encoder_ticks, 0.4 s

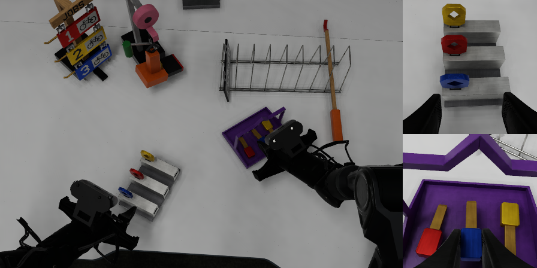R joints 4 120 -40 -44 -41 11, 393 -173 32, 60 51 -61, 65 -76 1, 17. L joints -57 78 -13 -58 -23 30, 207 123 103, 62 -33 -71, -43 -90 5, 51. Camera 4 -54 954, 40 3 -92, 7 -100 0
2095,3418,1598,1549,1582,2169,17,1401,2941,1899,1390,1784,2390,51

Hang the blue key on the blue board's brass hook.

2075,3308,1691,1443,1576,2212,0,1436,3038,1894,1504,1718,2286,50
